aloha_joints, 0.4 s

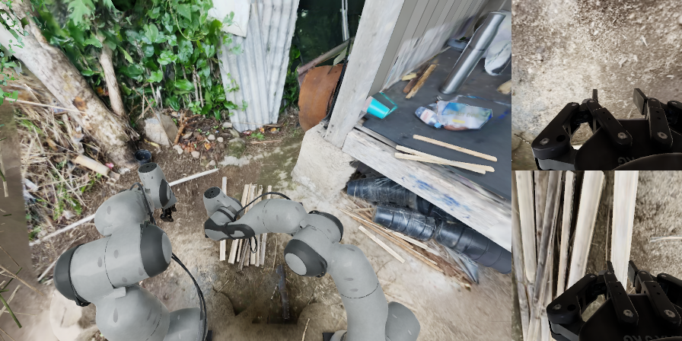R joints 35 46 17 -85 -14 126 52, 462 223 58, -3 -2 -100, -10 99 -1, 25. L joints 17 3 -1 -131 0 134 108, 499 460 176, 0 0 -100, 100 0 0, 54. Camera -87 36 1141, 68 2 -74, 2 -100 -1
[0.300, 0.061, -0.010, -2.284, 0.004, 2.343, 1.877, 0.62, 0.616, 0.797, 0.296, -1.490, -0.241, 2.207, 0.900, 0.28]

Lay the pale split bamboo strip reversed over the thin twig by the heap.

[0.298, 0.062, -0.007, -2.283, 0.003, 2.343, 1.879, 0.63, 0.647, 0.860, 0.260, -1.470, -0.227, 2.262, 1.018, 0.00]
